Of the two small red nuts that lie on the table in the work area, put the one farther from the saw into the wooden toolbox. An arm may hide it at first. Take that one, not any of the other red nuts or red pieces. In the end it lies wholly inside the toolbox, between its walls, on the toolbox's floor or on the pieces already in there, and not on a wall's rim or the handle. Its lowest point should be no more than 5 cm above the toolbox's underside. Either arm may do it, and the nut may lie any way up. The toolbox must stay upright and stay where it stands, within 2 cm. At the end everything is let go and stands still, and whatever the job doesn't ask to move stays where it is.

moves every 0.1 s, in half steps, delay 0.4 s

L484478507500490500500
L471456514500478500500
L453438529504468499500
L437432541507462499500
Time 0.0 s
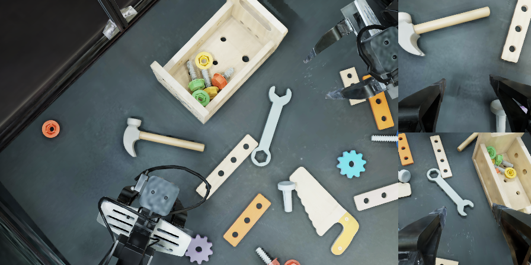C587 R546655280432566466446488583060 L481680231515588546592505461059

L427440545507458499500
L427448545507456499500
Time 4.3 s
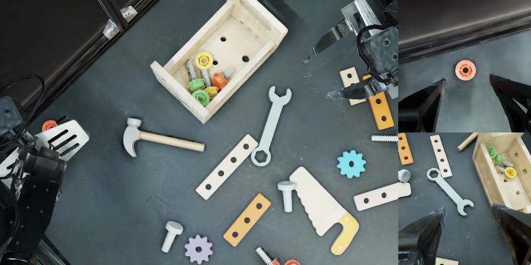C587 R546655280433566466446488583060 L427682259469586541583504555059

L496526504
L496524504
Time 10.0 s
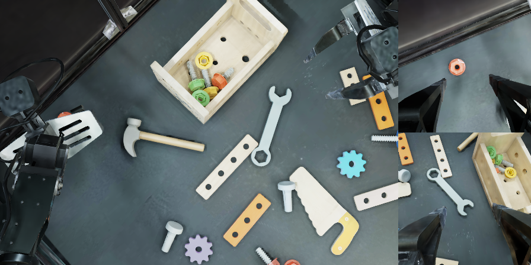C587 R546655280433566466446488583060 L437673263480588543591501542058

L486518486500504503500
L489514486
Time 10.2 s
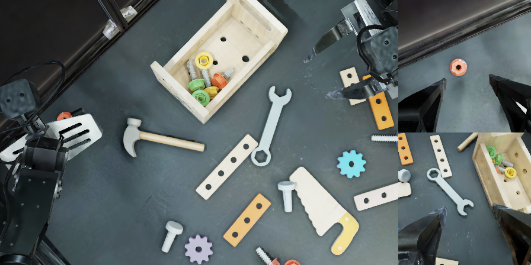C587 R546655280433566466446488583060 L437674262480588544592501540058

L490510487
L492510489
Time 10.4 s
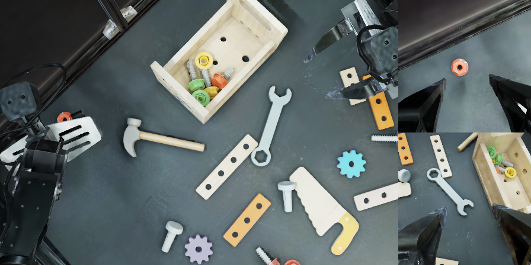C587 R546655280433566466446488583060 L436675262480587545592502539058

L492506491
L493508490
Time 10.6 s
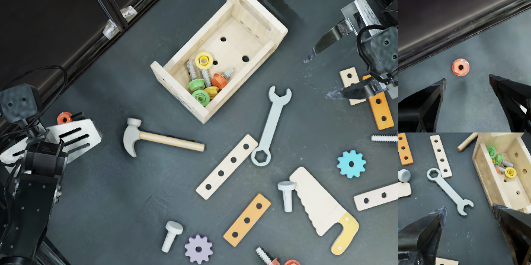C587 R546655280433566466446488583060 L436676262480587545593502538058

L494504491
L497504494
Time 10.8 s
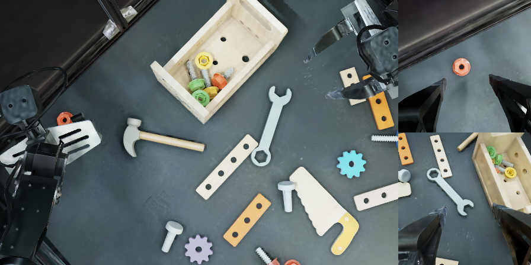C587 R546655280433566466446488583060 L436676262480587545593502538058

hold
hold
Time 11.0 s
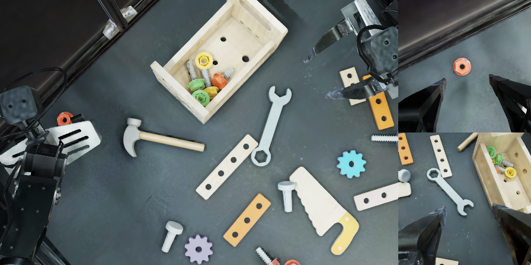C587 R546655280433566466446488583060 L435676261480587545593502538058

hold
hold
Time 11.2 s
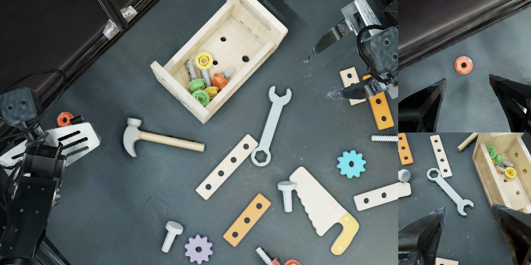C587 R546655280433566466446488583060 L435677260480587544593503538058

L496518510500502500500
L493532515
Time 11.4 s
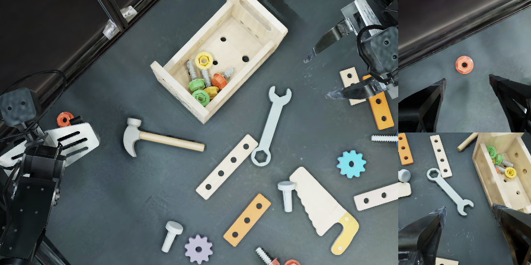C587 R546655280433566466446488583060 L435677260480587544593503538058

L490540518500504500500
L493530513
L493524515
L494522514
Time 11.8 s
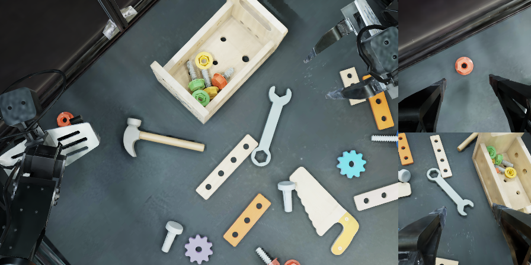C587 R546655280433566466446488583060 L434679261480587545593503537058

L493522515
L495520515
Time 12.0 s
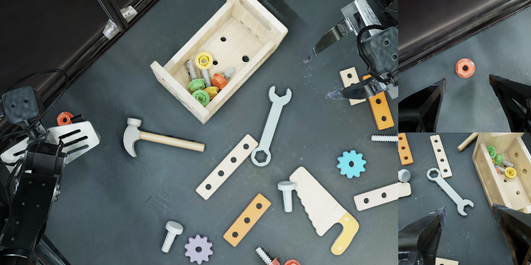C587 R546655280433566466446488583060 L434682262480587545593502536058

L495518515
L495516515
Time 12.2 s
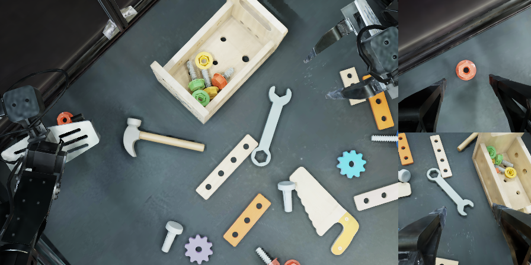C587 R546655280433566466446488583060 L433683262481587545594503535058

L496516513
L496514513
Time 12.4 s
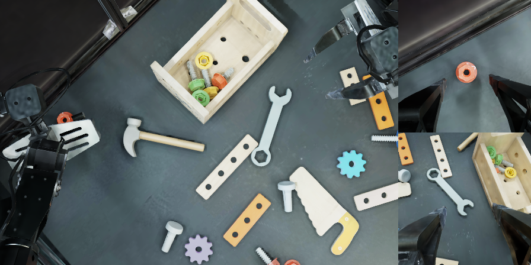C587 R546655280433566466446488583060 L433685263481587545594503535058

L496510510
L498506507
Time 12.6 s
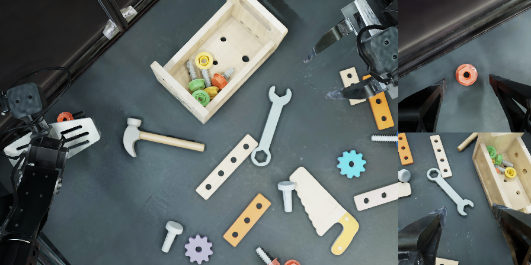C587 R546655280433566466446488583060 L433686264481587545594503534058

L500504506
L500502506
